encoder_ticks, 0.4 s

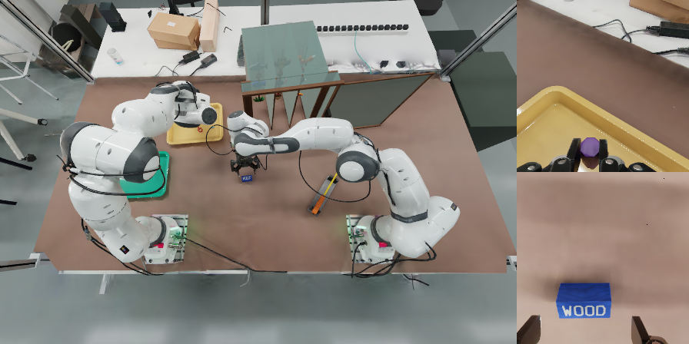R joints 37 63 36 -62 -11 100 58, 288 100 54, -47 -8 -88, 13 -99 2, 80. L joints -44 27 26 -119 72 148 -126, 654 406 125, 59 49 -64, 65 -76 2, 17. Camera -33 28 1051, 32 1 -95, -1 -100 -2
2464,2770,2462,1347,1919,3189,2703,80,1553,2357,2345,695,2862,3734,614,17

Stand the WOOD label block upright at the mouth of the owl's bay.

2472,2783,2457,1369,1929,3185,2696,79,1553,2357,2345,695,2862,3734,614,0
